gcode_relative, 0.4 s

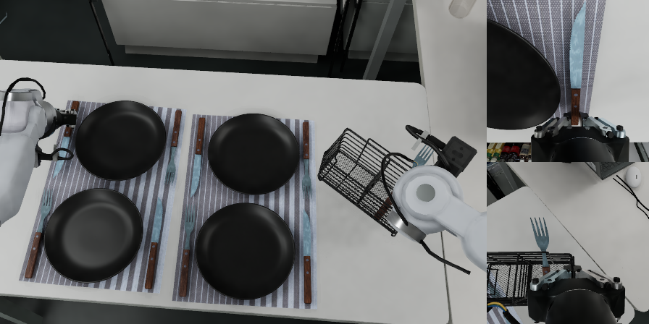R 550 -276 174, 35 -26 -90, -59 -81 0, 3. L 758 500 22, 60 0 -80, -1 100 -1, 14. Camera 147 31 1102, 43 4 -90, 9 -100 0

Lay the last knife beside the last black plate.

T1 G91 G1 X0.0 Y0.0 Z0.0 A0.0 B0.0 C0.0 S0.0
T2 G91 G1 X-0.3 Y0.0 Z-9.9 A0.0 B0.0 C0.0 S0.0
